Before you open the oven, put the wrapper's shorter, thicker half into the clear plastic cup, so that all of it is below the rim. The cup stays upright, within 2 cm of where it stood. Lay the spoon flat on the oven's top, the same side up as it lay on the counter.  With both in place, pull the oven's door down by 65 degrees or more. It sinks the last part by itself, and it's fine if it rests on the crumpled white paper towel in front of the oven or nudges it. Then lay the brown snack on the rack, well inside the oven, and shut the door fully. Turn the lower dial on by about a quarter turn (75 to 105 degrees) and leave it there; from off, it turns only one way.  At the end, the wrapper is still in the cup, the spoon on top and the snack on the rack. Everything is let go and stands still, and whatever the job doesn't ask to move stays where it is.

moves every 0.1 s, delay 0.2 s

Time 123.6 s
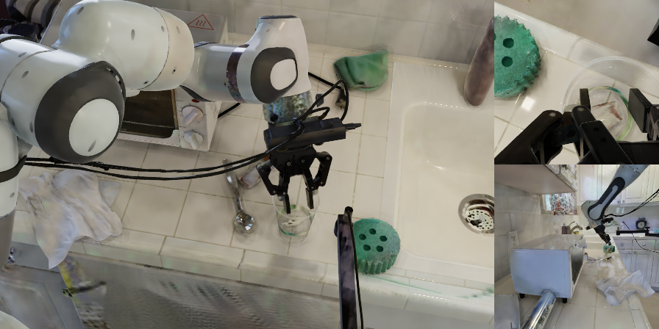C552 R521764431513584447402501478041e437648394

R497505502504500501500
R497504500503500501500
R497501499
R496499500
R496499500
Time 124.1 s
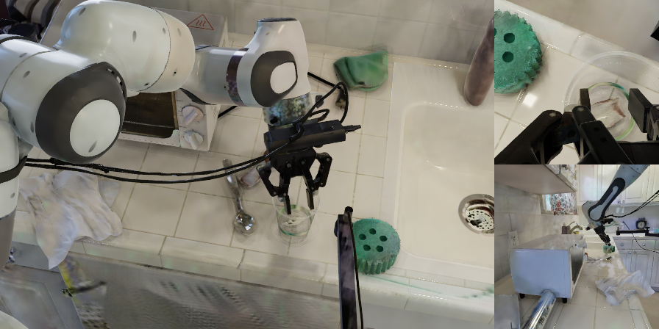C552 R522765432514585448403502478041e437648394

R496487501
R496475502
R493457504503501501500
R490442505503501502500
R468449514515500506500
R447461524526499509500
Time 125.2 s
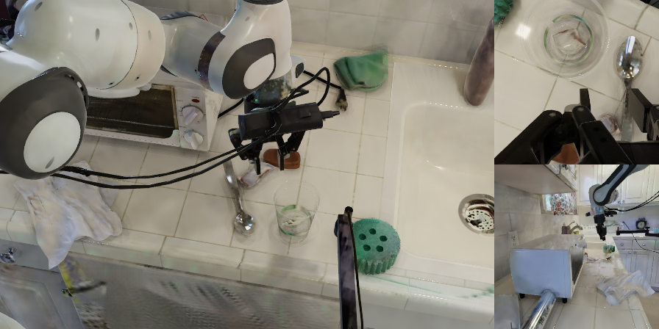C552 R505754447504599486402501480041e430634379

R478533499512498502500
R491516498505498500500
R497506501503498500500
R500501502502498500500
R501500502502498501500
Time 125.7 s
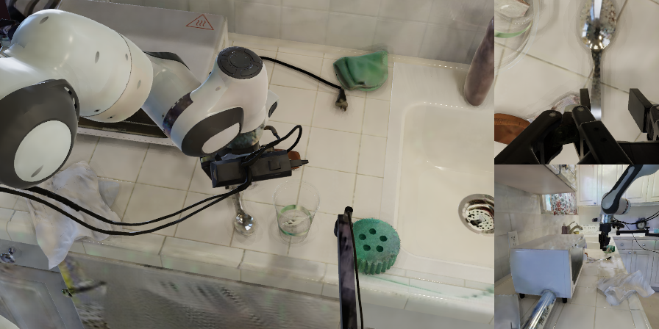C552 R492767449498600508402500480041e428631375

R501500501502498501500
R501500501502498501500
hold
hold
R500500502
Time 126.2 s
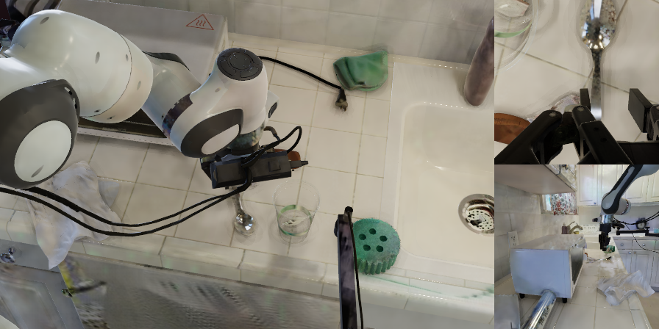C552 R493767449498600509402500481041e429631375

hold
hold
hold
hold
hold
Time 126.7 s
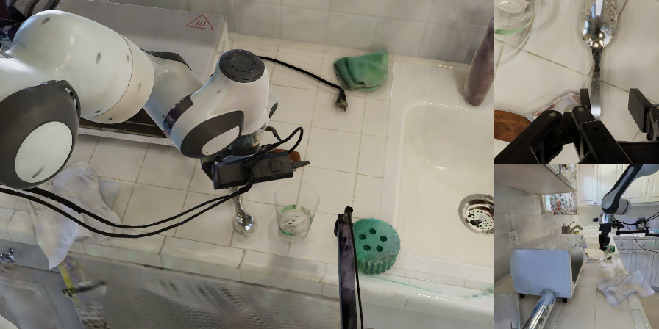C552 R493767449497599510402499479041e429631375

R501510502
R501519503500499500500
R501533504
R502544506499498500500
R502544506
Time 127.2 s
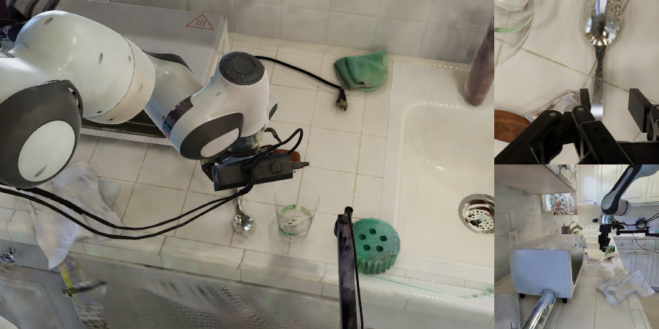C552 R492769450497599511402500478041e430632376

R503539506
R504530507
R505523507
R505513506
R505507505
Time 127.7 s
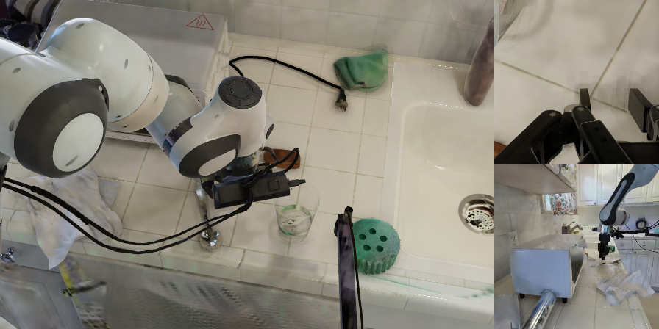C552 R492783450497599510403499477041e434638383

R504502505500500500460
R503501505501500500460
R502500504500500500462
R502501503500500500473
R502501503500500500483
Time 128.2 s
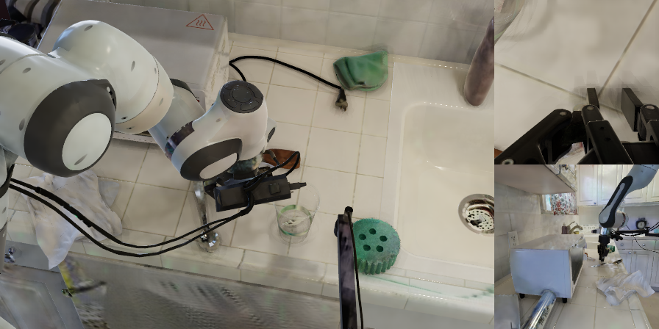C552 R492785451497599510403500477018e436640384

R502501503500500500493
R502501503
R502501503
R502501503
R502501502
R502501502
